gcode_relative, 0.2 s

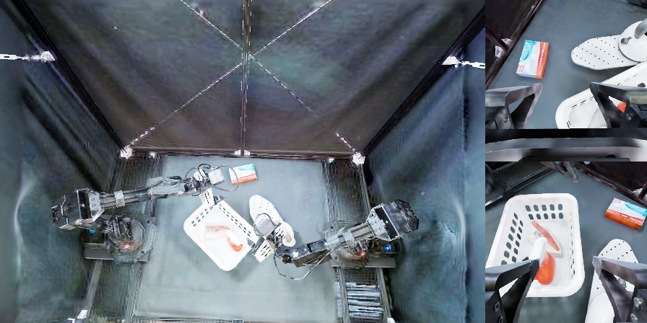R -2 -51 215, 50 58 -64, 74 -68 -3, 62. L 165 86 203, 27 -61 -75, -92 -39 -1, 62. Camera -235 6 1261, 45 -1 -89, 3 -100 2

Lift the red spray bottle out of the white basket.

T1 G91 G1 X-27.3 Y11.3 Z-16.4 A-2.9 B0.8 C-1.0 S61.6
T2 G91 G1 X-13.0 Y3.2 Z3.3 A2.7 B1.8 C-8.8 S61.6
